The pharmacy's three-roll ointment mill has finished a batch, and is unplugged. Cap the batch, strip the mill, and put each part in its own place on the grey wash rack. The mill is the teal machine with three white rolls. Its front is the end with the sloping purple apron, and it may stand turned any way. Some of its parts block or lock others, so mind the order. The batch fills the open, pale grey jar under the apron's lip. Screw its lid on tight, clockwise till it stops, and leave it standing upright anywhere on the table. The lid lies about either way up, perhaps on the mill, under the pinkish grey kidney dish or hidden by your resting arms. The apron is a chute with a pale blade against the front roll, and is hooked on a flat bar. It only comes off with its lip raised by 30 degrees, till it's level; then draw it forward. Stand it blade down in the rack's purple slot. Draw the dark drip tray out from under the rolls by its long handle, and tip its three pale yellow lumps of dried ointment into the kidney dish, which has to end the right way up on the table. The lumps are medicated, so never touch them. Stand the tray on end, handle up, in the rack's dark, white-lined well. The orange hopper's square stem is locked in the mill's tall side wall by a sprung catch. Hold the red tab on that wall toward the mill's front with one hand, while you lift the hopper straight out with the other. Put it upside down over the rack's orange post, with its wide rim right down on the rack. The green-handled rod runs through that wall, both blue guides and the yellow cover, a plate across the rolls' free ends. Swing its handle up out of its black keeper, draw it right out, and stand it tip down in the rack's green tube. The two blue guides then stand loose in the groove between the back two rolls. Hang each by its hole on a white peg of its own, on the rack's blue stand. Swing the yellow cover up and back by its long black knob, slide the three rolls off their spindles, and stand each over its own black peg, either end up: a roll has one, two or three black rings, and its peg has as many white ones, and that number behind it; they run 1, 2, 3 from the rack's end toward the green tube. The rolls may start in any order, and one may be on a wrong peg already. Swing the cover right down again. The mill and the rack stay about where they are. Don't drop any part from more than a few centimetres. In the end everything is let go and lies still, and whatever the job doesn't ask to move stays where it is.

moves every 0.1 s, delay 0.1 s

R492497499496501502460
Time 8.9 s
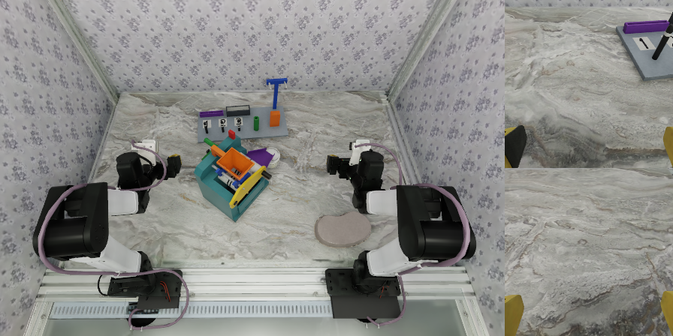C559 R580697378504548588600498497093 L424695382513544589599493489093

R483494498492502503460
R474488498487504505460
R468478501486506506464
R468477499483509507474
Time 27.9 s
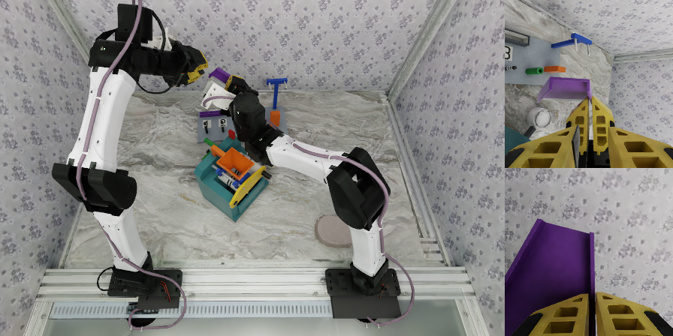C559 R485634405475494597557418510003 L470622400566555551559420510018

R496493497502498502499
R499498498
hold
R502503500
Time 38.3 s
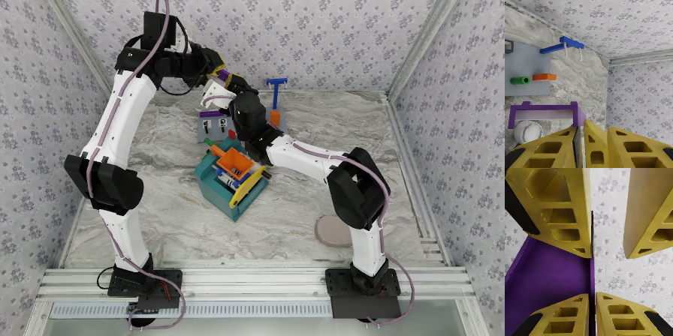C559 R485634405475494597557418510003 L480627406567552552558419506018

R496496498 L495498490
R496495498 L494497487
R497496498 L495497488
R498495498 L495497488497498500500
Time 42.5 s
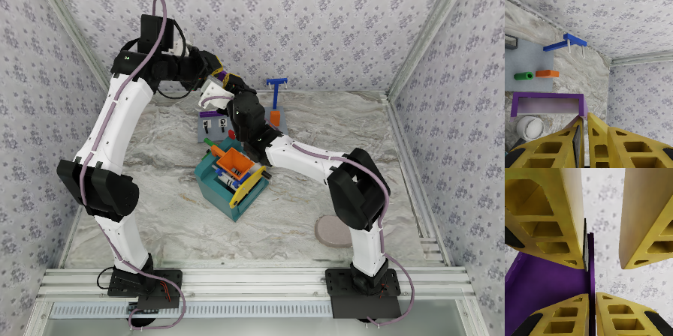C559 R483633404473493596558419510003 L479626403566552554558419507018

L495511509
L496515510497499501500
L497518511496499501500
L496520513496498502500
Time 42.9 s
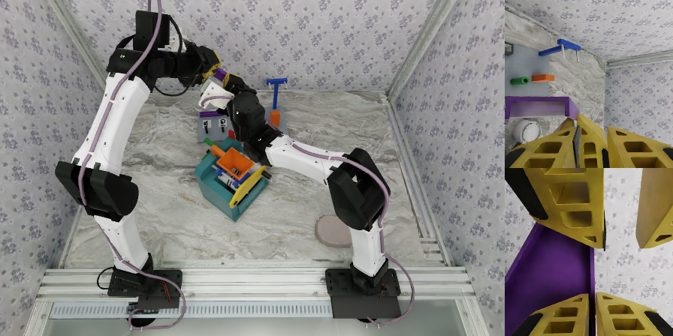C559 R483633404473493596558419510003 L478623403567550555557418505018

L496520515496498502500
L497521514495498502500
L497524514494498502500
L497528513493498502500
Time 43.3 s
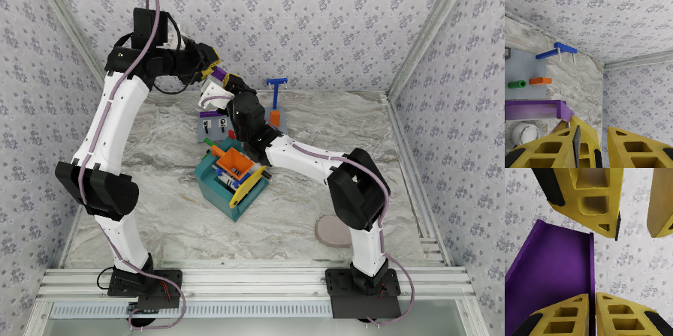C559 R483633404473493596558419510003 L478621403567549556557418503018

L497530512493498502500
L496529512493498502500
L496529512493498502500
L497528511493499502500
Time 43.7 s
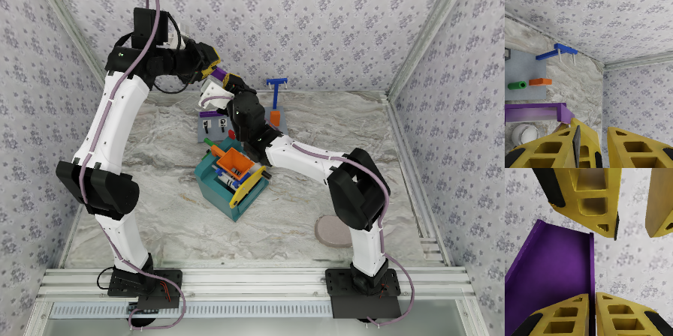C559 R483633404473493596558419510003 L477623405567550556557418504018

L498521507494499502500
R500496500 L499514503496499502500
R500491500503500502499 L498509501497499501500
R500489500504500503499 L498507500
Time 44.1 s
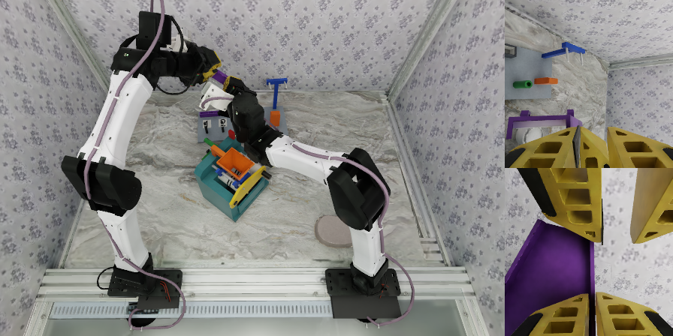C559 R483636404473496596556418512003 L478626406566551554558418506018

R499489499504500503499 L498507500
R500490500503500503499 L498507500
R500490500503500503499 L498507500
R500490500503500503499 L499507500
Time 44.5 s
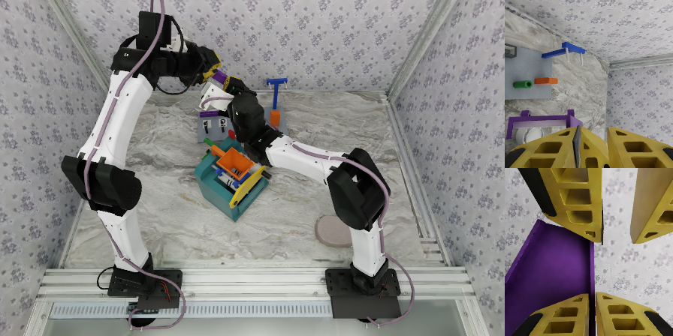C559 R483636404473496596556418512003 L478626406566551554558418507018

R500490500503500503499 L499507500
R500490500503500503499 L499507500
R500490500503500503499 L499506500
R500491500503500503499 L499506500
R500491500503500504499 L499506500
R500491500503500504499 L499506499
R500491500503500504499 L499506499
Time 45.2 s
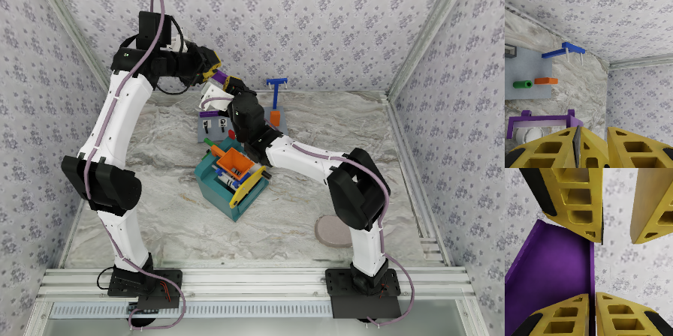C559 R483635404473496596555417512003 L478626406566551554558418506018

R500491500502500503499 L499506500
R500491500502500503499 L499506499
R500491499502500503499 L499506499
R500491499502500503499 L499506499
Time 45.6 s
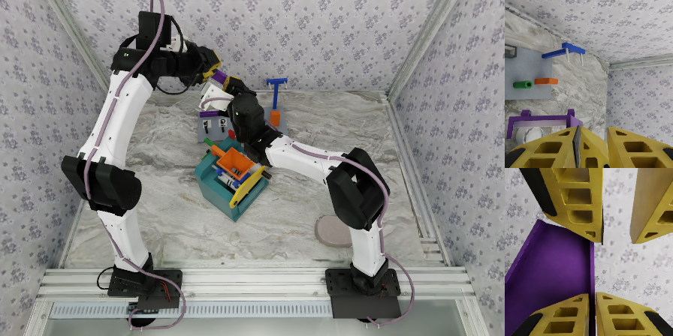C559 R483636405473496596555418512003 L477626407566551554558418507018

R501490499502500503499 L500505499
R501490499502500503499 L500503499
R501490499502500503499 L500503499
R501490499502500503499 L500503499
R501490499502500503499 L500503499
R501490499502500503499 L500502499
R501490499502500503499 L500502499
R501490499502500503499 L500502499
R501490499502500503499 L500502499
R501490499502500503499 L500502499
R501491499502500503499 L500502500
R501491500502500503499 L500502499
R501491499502500503499 L500502499
R501491499502500503499 L500502499
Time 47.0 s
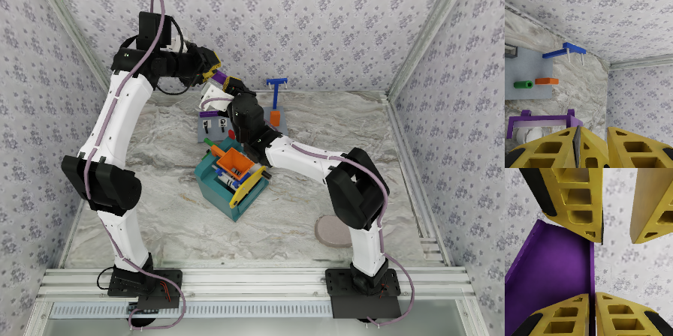C559 R483636405473496596556418512003 L477627407566551554558418507018

R501491499502500502499 L502501498499501500500
R501491499502500502499 L504500496499503499500
R501491499502500502499 L506500494498504498500
R501491499502500502499 L508499492498505497500
R501492499 L510498491498507496500
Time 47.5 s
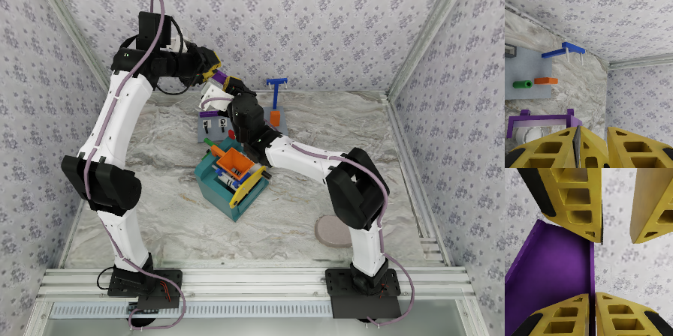C559 R483636405474496596556418512003 L478626407567551554557418506018

R500492499 L511498490498507495500
R500493499 L511500489497507496507
R500494499 L511502488496507497507
R499495499 L509505486494506498505
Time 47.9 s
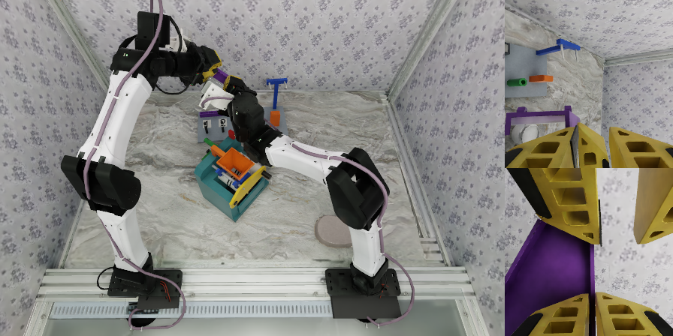C559 R484635405475495597557418511003 L478626406570549552555417505022

R499494498 L508508485492505499500
R499495498 L508508486493505499500
R499499498 L507505488495504499500
R498515499497499496499 L500500500500500500500
